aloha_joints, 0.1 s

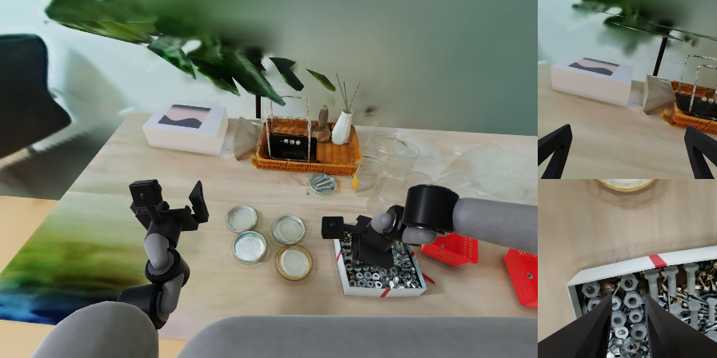R joints -33 65 -65 -134 5 59 -35, 348 -139 69, 3 17 -98, 98 -19 0, 26. L joints 48 20 15 -148 23 8 -3, 449 250 186, 100 0 0, 0 -99 15, 89. Torso joints 614. Base. Camera 66 60 614, 69 -1 -72, 0 -100 1
[0.843, 0.347, 0.261, -2.587, 0.401, 0.142, -0.061, 0.99, -0.576, 1.129, -1.143, -2.341, 0.093, 1.033, -0.610, 0.29, 0.614, 0.000, 0.000, 0.000]

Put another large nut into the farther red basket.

[0.843, 0.347, 0.261, -2.587, 0.401, 0.142, -0.061, 0.99, -0.587, 1.109, -1.176, -2.293, 0.108, 1.020, -0.583, 0.30, 0.614, 0.000, 0.000, 0.000]
